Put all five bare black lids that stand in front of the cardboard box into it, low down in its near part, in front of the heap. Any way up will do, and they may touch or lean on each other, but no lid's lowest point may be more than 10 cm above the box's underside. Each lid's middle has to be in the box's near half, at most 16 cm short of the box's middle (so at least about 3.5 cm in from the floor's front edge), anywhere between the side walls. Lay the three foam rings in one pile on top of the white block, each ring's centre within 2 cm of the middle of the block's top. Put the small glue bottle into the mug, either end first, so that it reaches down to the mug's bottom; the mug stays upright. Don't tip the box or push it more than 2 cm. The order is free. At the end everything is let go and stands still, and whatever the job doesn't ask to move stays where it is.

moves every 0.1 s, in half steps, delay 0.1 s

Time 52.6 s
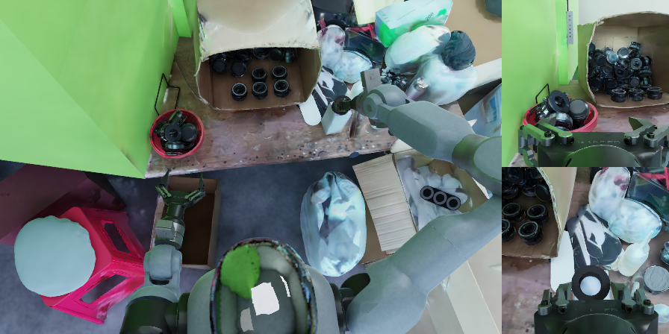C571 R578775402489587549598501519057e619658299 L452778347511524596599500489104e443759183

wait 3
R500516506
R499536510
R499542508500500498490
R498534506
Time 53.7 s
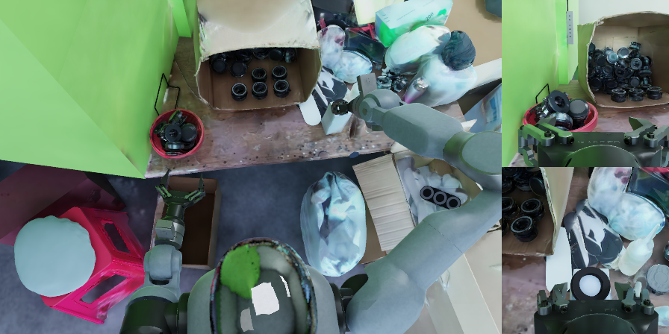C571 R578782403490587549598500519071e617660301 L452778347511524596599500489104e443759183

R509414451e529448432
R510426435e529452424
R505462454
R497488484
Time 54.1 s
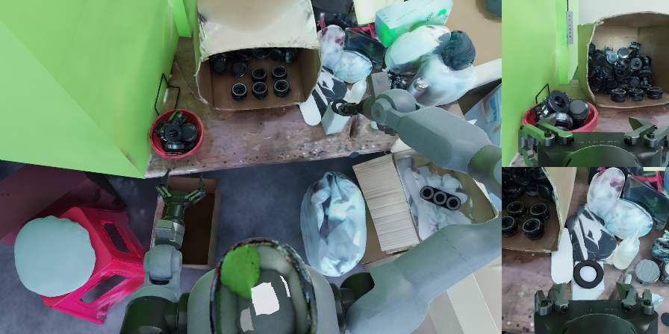C571 R580767394490587549598500520073e622653290 L452778347511524596599500489104e443759183

R500502496
hold
hold
R506506502e498500502
R519518509498500500500e493502511
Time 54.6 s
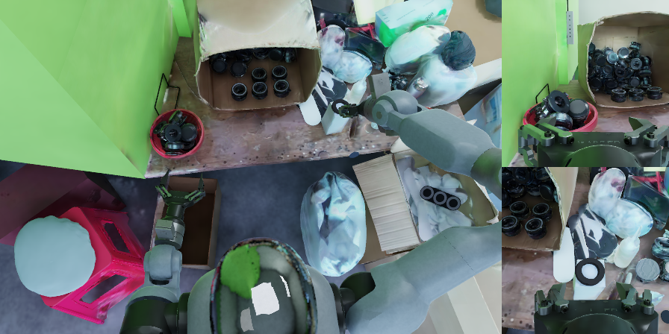C571 R580766393490587549598500520073e623652289 L452778347511524596599500489104e443759183

R541536517494498500500e486504523
R564550524492494499500e478506534
R586558526490494495500e475510542
R596560524487492493500e471514546
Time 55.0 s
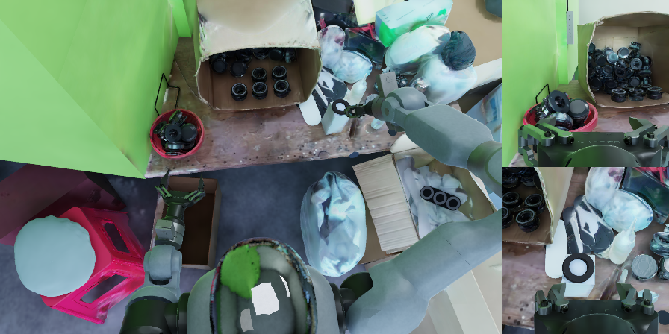C571 R588774396487589544597502524073e620653293 L452778347511524596599500489104e443759183

R603556517485490493500e467518550
R607550509485488491500e465520548
R600538503485488491500e467522546
R588528500483488491500e469524542
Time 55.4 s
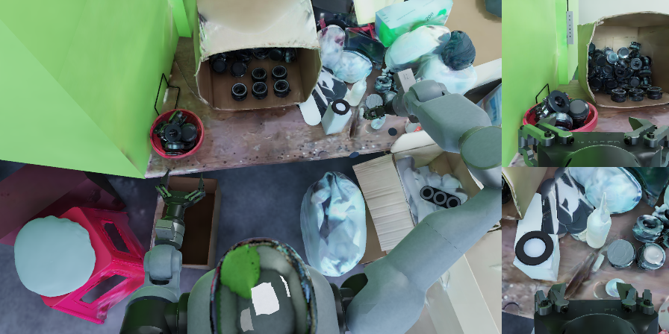C571 R608787397487594531594502533073e613657304 L452778347511524596599500489104e443759183

R574518499485490491500e474524536
R556510498489492493500e480518525
R534504498494494494500e487510515
R516502501e492504507
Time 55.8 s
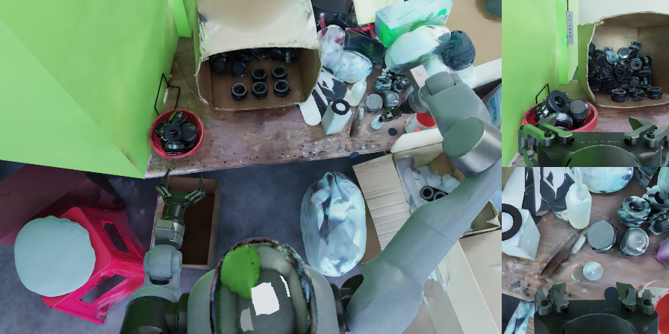C571 R619789396490597523592501539073e609660309 L452778347511524596599500489104e443759183

hold
hold
hold
hold
R493514513500500500472
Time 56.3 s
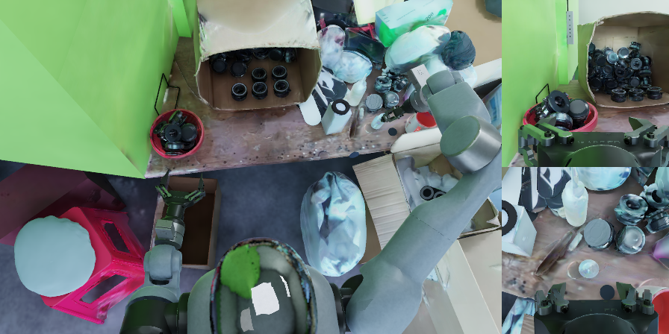C571 R620789396491597522592500539073e608661310 L452778347511524596599500489104e443759183

R487528521500500500472
R484534523500500502480
R488532525502500500495
R493530518
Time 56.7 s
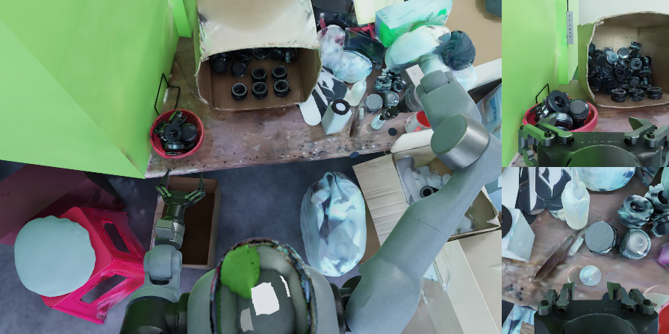C571 R618795399490597522592500539046e606666313 L452778347511524596599500489104e443759183

R493530513
R498518506500500500460
R498504504500500500460e489504509
R498496504500500502465e488496507
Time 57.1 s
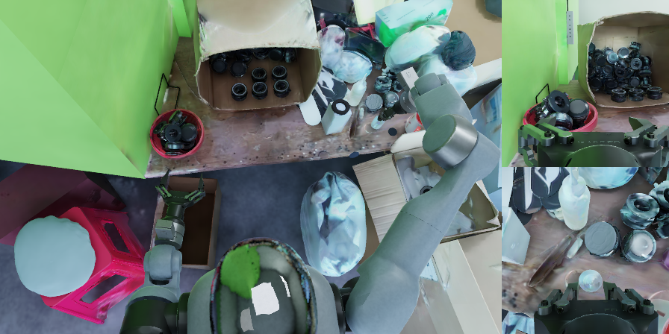C571 R617800401491597522592500539023e604670316 L452778347511524596599500489104e443759183

R500498502500500500478
R502470502502500500478
R500442502500500500478
R500408502
